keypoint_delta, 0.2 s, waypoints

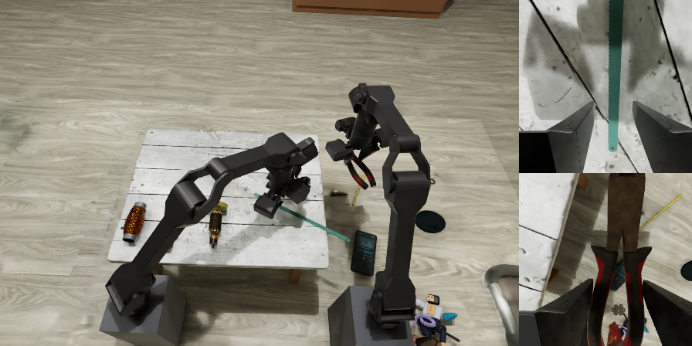R 306 769 586, 2 100 -6, 94 0 33, 40. L 70 820 472, -1 100 0, -49 0 -87, 36. Camera 1140, 2 82 57, 100 -2 0

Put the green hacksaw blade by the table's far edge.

R500500500538500514462500486 L500507498504499504500499496
